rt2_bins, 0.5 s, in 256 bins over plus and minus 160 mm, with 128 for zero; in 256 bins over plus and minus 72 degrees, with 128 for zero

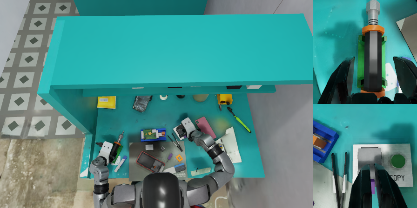R 320 -148 87, 49 30 -82, 51 -86 -1, 5. L 213 245 80, 55 -23 -80, -41 -91 -2, 47. Camera 9 27 1188, 39 -2 -92, -3 -100 1

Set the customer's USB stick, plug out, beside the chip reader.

0 128 128 128 128 129 128 241 102 108 130 144 147 119 144
